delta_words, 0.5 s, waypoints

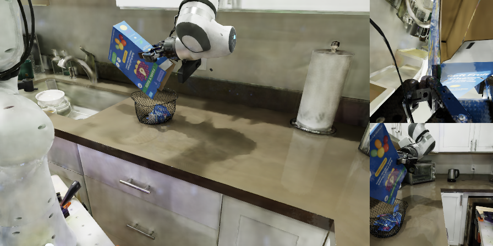R -141 159 892, -80 20 56, -50 30 -81, 48. Camera 452, 1 45 89, 100 -1 0

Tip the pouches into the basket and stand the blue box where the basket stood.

R right 11 up 10 away 3 tipaway 4 ccw 3 tipleft 8 close 1
